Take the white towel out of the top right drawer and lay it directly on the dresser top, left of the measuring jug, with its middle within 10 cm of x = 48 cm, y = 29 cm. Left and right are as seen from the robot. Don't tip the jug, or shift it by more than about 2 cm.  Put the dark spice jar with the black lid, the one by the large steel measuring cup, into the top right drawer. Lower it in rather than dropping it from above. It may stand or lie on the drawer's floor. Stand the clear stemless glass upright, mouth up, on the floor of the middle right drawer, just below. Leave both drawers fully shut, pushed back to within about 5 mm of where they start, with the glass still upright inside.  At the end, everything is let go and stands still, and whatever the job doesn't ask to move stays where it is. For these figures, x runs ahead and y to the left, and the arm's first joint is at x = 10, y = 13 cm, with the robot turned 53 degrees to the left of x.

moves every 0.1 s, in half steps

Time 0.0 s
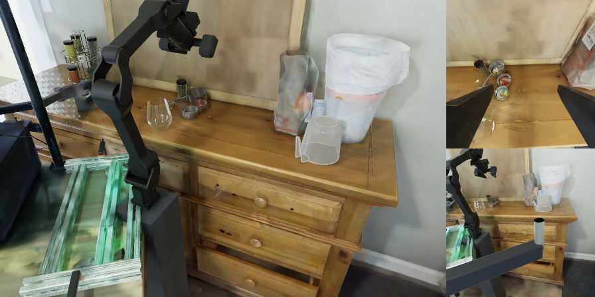C534 R479578503536563569589499455087

R515518471503518518500
R533534442507534533500
R547554411509554551500
R554560397513566557500
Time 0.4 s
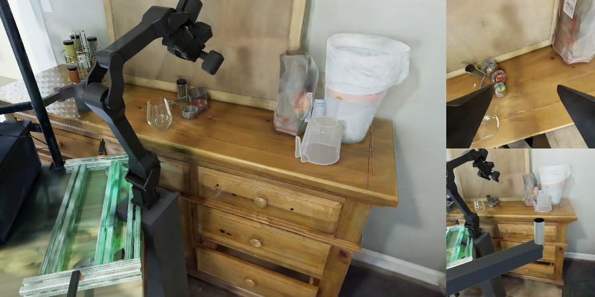C534 R486585490538569562571521432086

R558568390513574559500
R558566390514576556500
R558568390514578554500
R558568390513580552500
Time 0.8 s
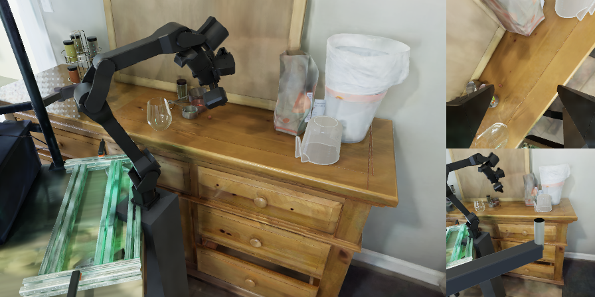C534 R498598468539579547512546412086

R559570392516582545500
R559572392517584541500
R556584403520584538500
R552594412524586535500
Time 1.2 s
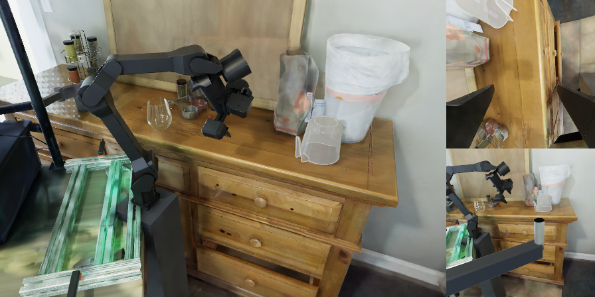C534 R510614447540585534450551431086

R545612426528584530496
R542622438531582525500
R534630456535576522494
R529634468536572518500
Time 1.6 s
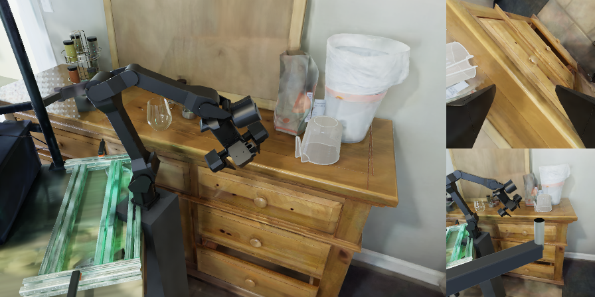C534 R518639436543585530415549481079

R524638479537566515494
R522638482537564515500
R524628496534550510500
R525620508528536505500
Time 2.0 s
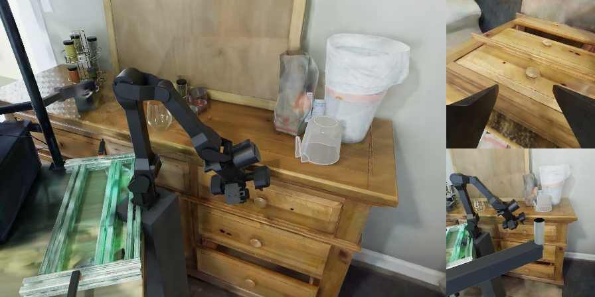C534 R523665433548582531413540528074

R524606523520518499500
R523596531515506496500
R519578532511498493500
R518562528509498494500
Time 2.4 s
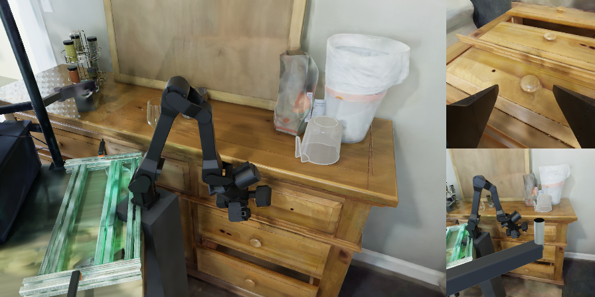C534 R527683439552577537415540535074

R508534516
R505510505
hold
hold
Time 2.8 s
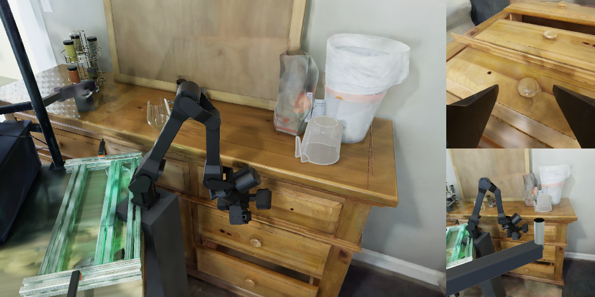C534 R528686440552576539416539536074

hold
R509510518501498498495
R519522534503496497495
R523526542505496497492
R523528542507498496500
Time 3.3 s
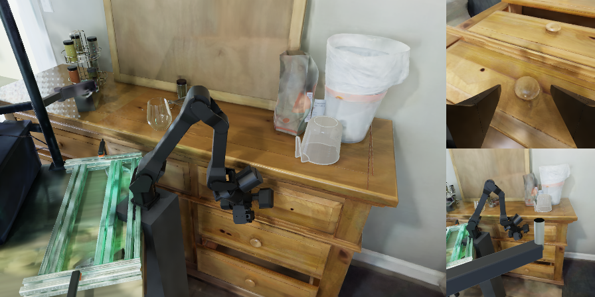C534 R531690447553574542415540535064

R523526540507498496493
R520526538505498497500
R512516522501498498460
R504504507500500500460
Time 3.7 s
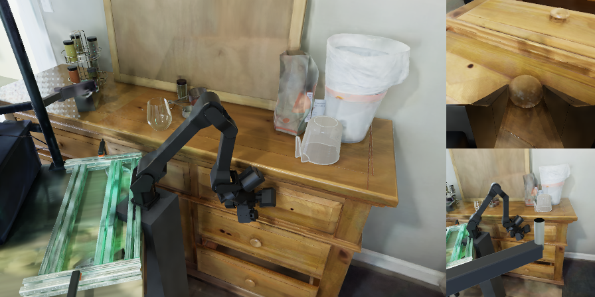C534 R535694453554572544416541535044

R501498498500502500460
R498502499500500500460
R498502499500500502460
R498502500500500502460
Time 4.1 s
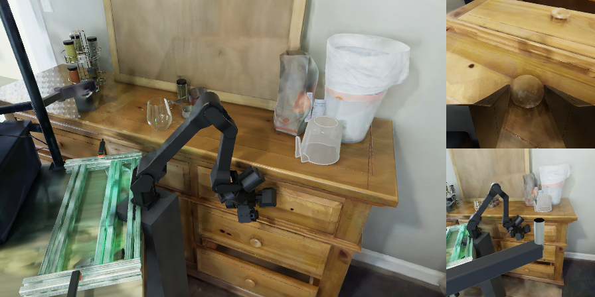C534 R535694453554572544416541535043

R487502474497502503490
R478502448493504504490
R469502427489506505490
R467500422487508505490
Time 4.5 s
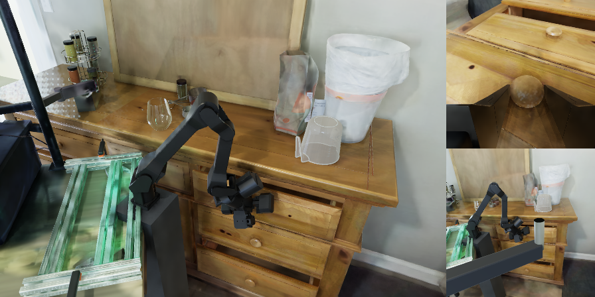C534 R531694443553575540416541535042

R464502418485508506490
R464502418487508505490
R465502420487506507490
R465500420487508507490
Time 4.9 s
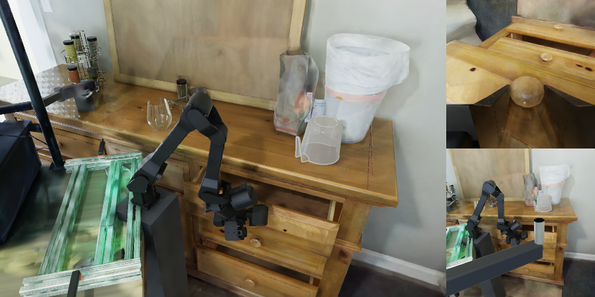C534 R524694427552580530416541535042

R465502420487508505490
R465504420487508505490
R469502427489506505490
R469502436489506507490
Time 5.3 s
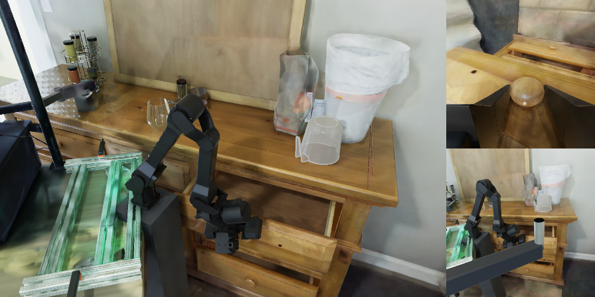C534 R518694412550584522416541535042

R482502463493504504490
R493502487
hold
hold
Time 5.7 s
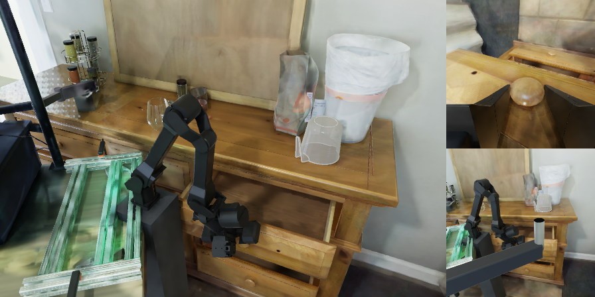C534 R516694408550585518416541535042

hold
R498500499500500502514
R498498499500500502513
R495488497501502504520
R494474493501502504508
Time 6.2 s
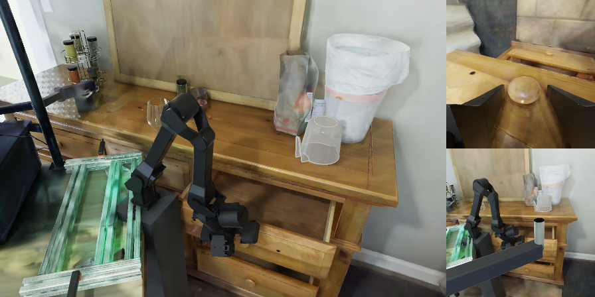C534 R515693408548586519415539536060

R490442484496496509500
R484418479491488515500
R489414488472452511500
R494422500458418505500
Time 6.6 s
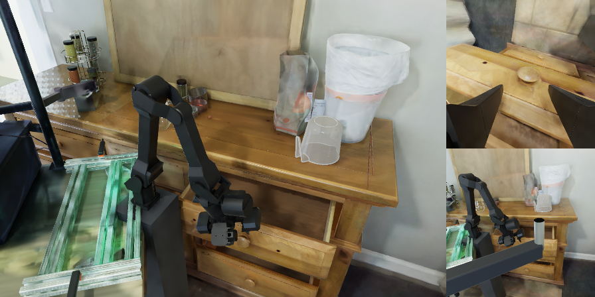C534 R512679406537591517407535513062

R505436505453398496500
R504450509457396495500
R507460513462394495496
R509462512462394495500
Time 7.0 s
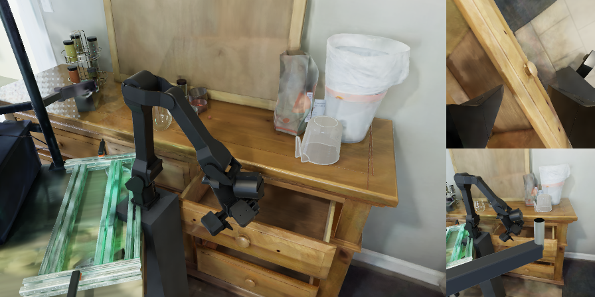C534 R512670408527595515427530439058

R510470514466392494500
R511476518469392493500
R512486522476392494500
R514492523478390493500
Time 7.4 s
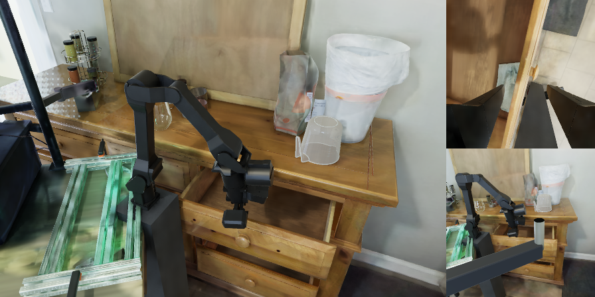C534 R513667411520597515493516402058

R517502525482390492500
R519506526483388490500
R518514528485388489500
R520516528487390489500
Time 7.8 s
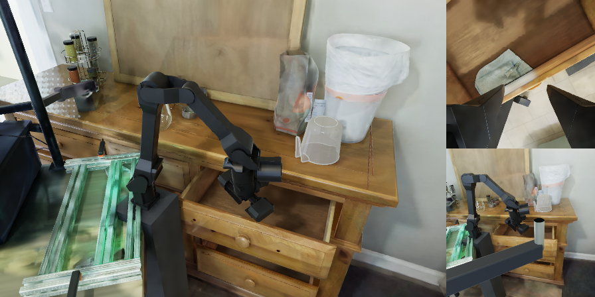C534 R516669416513598518565505424058

R517516525491406490500
R514512521494422491500
R509504512497458495500
R505500503500486498500
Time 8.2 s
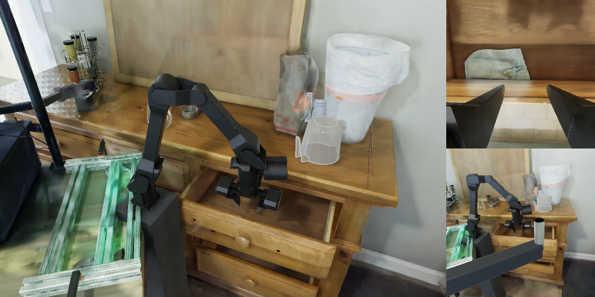C534 R518671419509598519592499461058

hold
hold
R502498500
R502498500
R509520510
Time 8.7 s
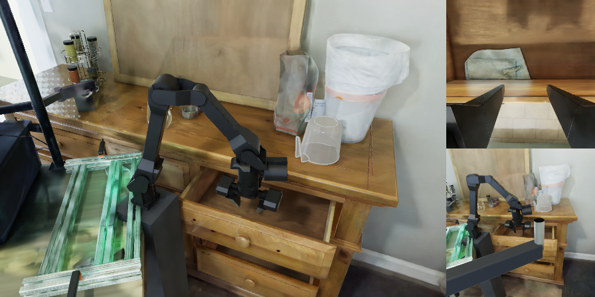C534 R518672419509598520592500460058

R514540521
R512568524494500501500
R510586522493500504500
R509590518489500505500
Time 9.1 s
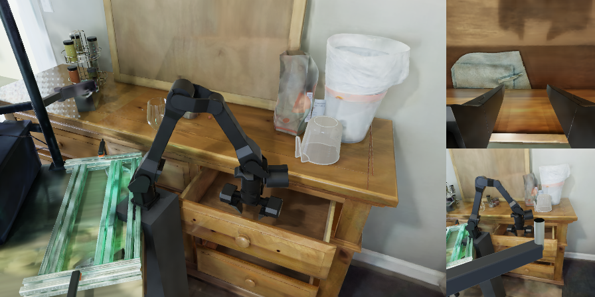C534 R521686424507598516592500460058

R509586518487500505500
R506578515489500505500
R506574509492500502500
R505562505
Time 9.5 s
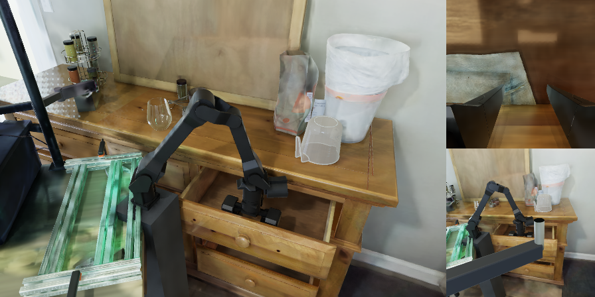C534 R521701426504599509592500461058

R502554501498502500500
R502528501
R502510500
hold
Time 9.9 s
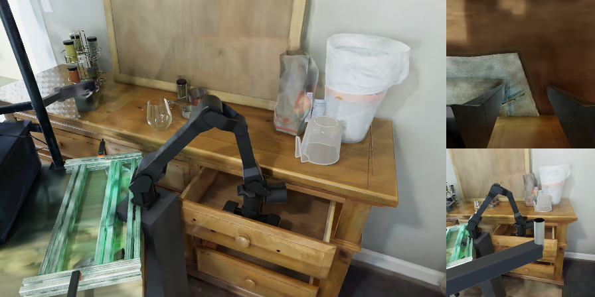C534 R521707426504600509592500460058

hold
R502502500
R500508500
R500512500
R500510500
R502508501
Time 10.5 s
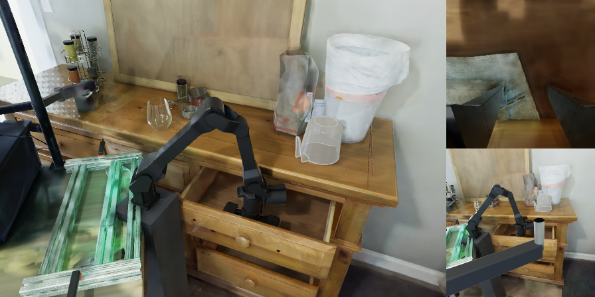C534 R521708426504600509592500460058

R502508500
R502508501500500500460
R502506501500500500460
R500504500500500500460
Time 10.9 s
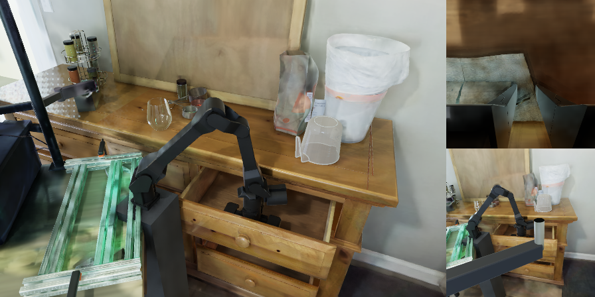C534 R523709427506599509592499460017

R500504498500500500477
R494504500500500502491
R494504500499500502491
R496504501500500502492
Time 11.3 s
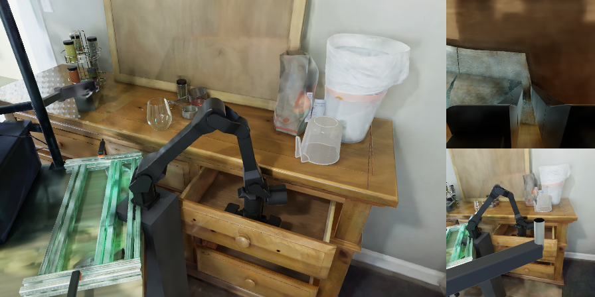C534 R523709426506599509592498460009

R496502501
hold
R496504501
R496504501
R496504501
R500500500
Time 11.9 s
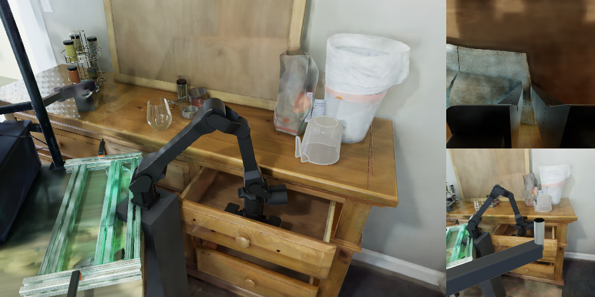C534 R523709426505599509591499460009

hold
hold
R498504500
hold
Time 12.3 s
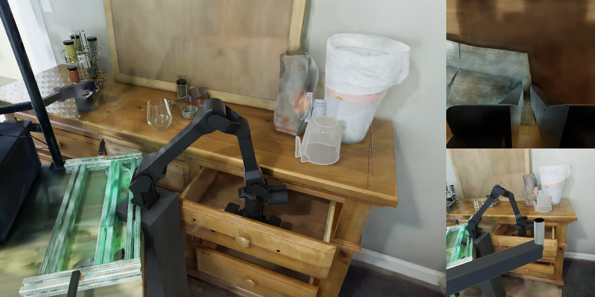C534 R522709426504600509591500460008

hold
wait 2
R494472501501500498492
R488444501
R482418501503500497493
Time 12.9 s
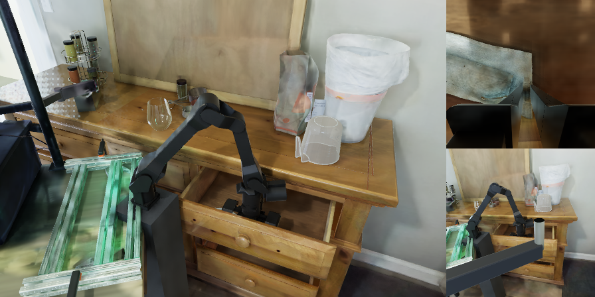C534 R521702427506599510591499460008

R479404499505500497493
R465394493511500493493
R454388489514500492493
R447382493510500491493
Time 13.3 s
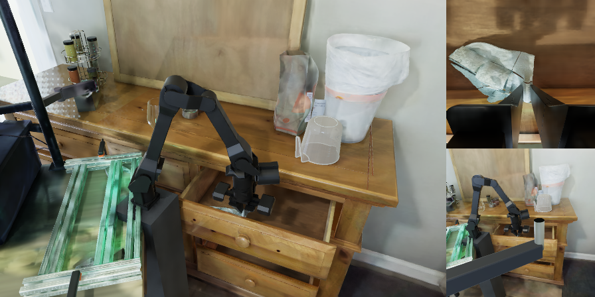C534 R514681425510598517591497459008

R446378499505500488493
R440378515505500488493
R435378527507500488493
R433378536507500488493
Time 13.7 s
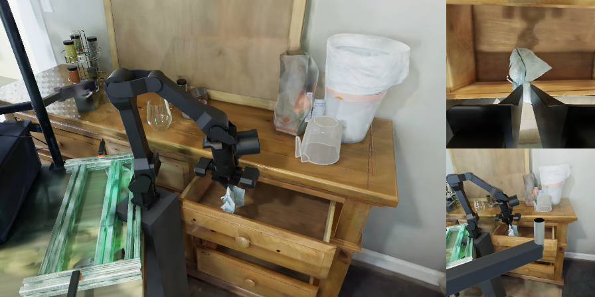C534 R502656429518596520591492459008

R431378536505502486493
R431376538505502486493
R433376538507500486493
R436378539509500487493
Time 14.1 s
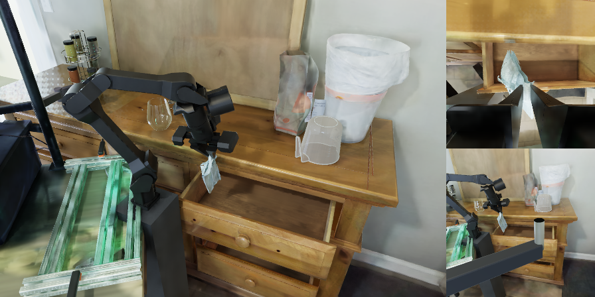C534 R489631436527593524590485458007

R439378543509500485493
R447380549511502485493
R451380552512502484493
R460384562516500483493
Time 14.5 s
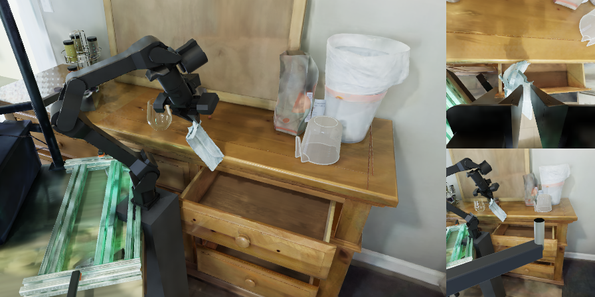C534 R479607447536588531588479457007

R468386568518500483493
R489408584513500488493
R503426598510500491493
R524456608503502497493
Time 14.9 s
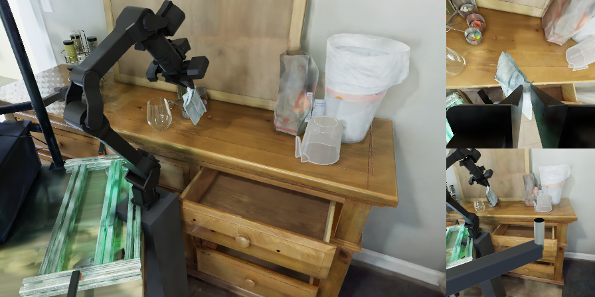C534 R477589464544581539586476455007

R535478613498502500493
R552498604495502503493
R562506598493500504493
R585522548491502504493
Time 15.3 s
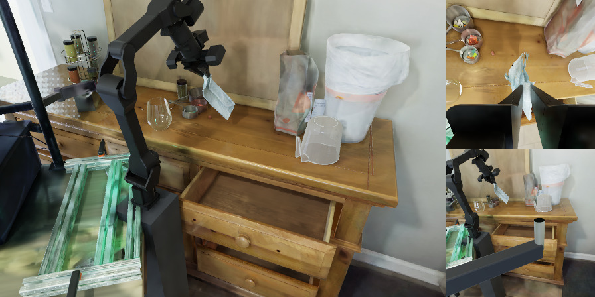C534 R489590484541585533586476455007

R600536505489500505493
R604544471486500503493
R600548462486500503493
R591558460488502503493
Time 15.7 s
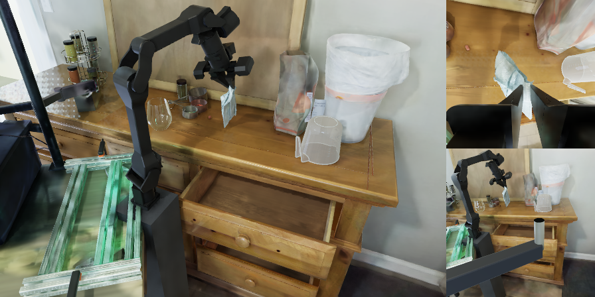C534 R509600479539589525587475457007

R588570463489502505493
R576582466489502505493
R569588470488502503493
R558594475488500503493
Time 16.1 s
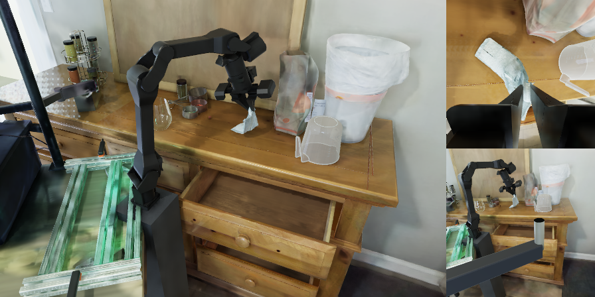C534 R523617472536592518587474457007

R552598478488500503493
R548602477490502502493
R549602475490502502493
R543584481490502502493
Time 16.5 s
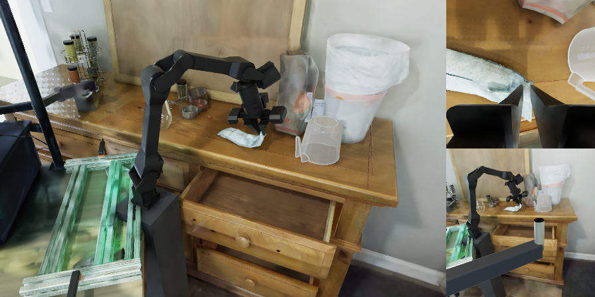C534 R533637467534594511587473458007

R533570485493500504493
R517536494
R505512497
hold
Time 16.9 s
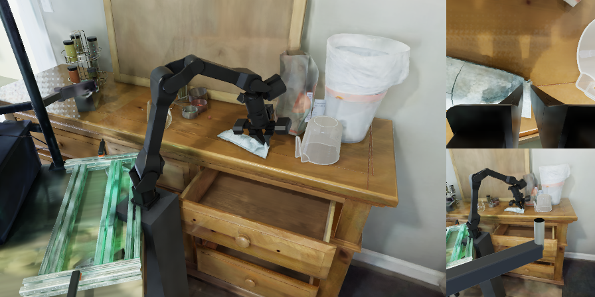C534 R536644466532594508587474459007

hold
hold
R499492502500500498514
R497486503500500500513
R491466504502500500522
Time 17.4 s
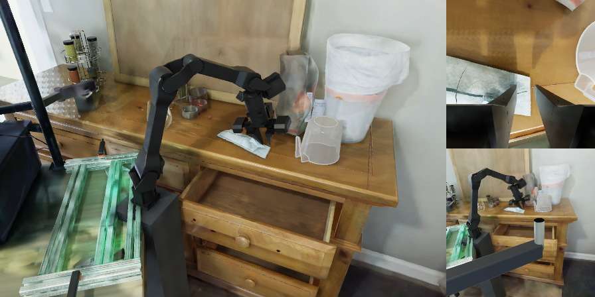C534 R536642466532594509588474460024

R487450505504500501506
R472420518509498502513
R461396525513498503506
R439404553517496504511
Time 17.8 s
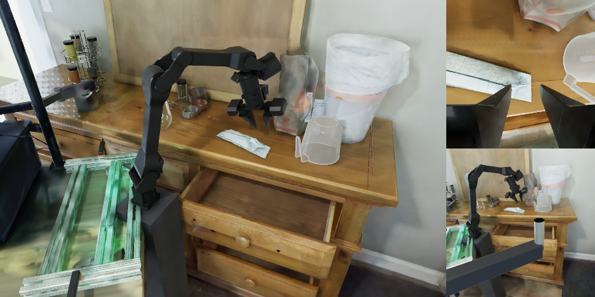C534 R529625470531594515588477459039

R424428575517494504506
R413454597516490504510
R413466603516490504505
R412474605516490504509
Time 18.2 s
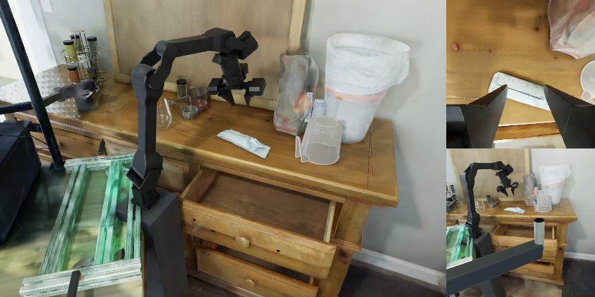C534 R512616490527592528591484463050

R412474607517492502505
R412472605517492502509
R412472605517492502505
R412478605515490502508
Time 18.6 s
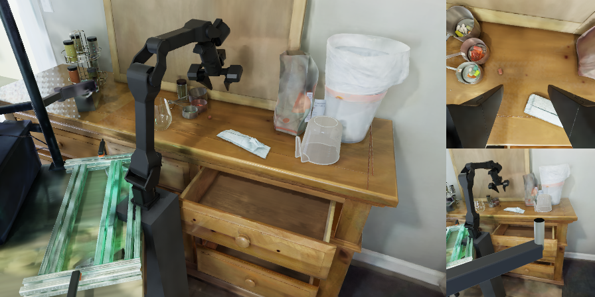C534 R494611512523589540594490467061

R412486605513488503500
R411494604513488503506
R411500604514488505500
R411508602511486503500
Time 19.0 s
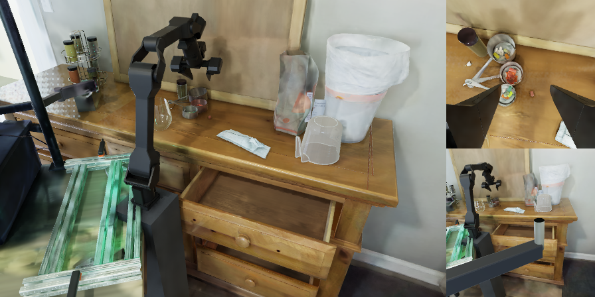C534 R476611533517585549597495475066

R411514602511484503500
R413520597511484501500
R417524594511484501500
R436520572507488502500
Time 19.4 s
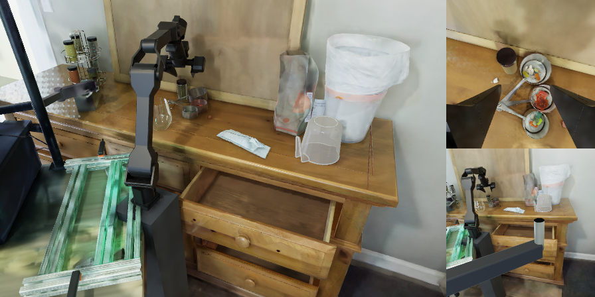C534 R459615552510582556599497486066

R455518551504492501500
R479506524
R494502510
hold
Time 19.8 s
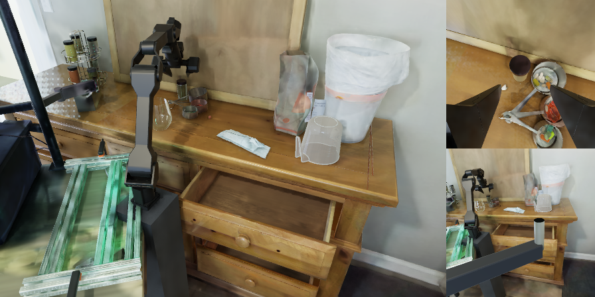C534 R454617557509581558599498488066

hold
hold
hold
R497516513
R494534526502498500500
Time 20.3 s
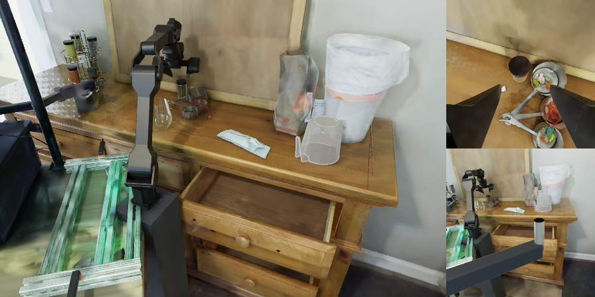C534 R454619559509581558599498488066

R491548535
R490552540502496500500
R493550537
R497546536
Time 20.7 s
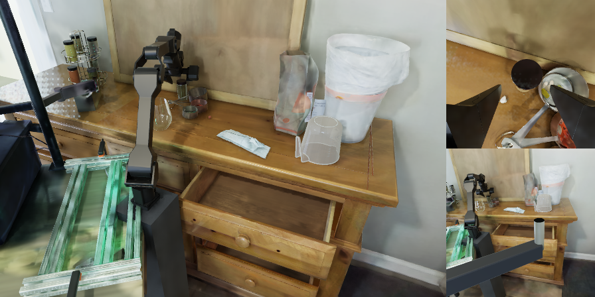C534 R453629566508581559599498489066

R500538531500500500492
R503534528500500500492
R502518516
R501506504
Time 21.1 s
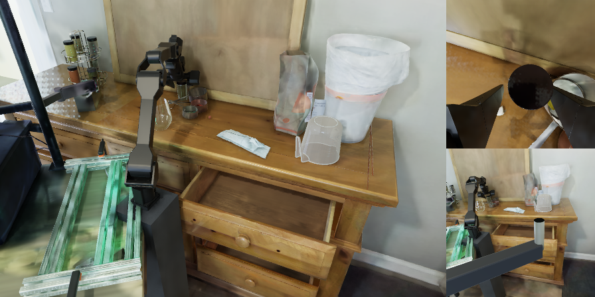C534 R453635570508581558599498490059

hold
hold
hold
hold
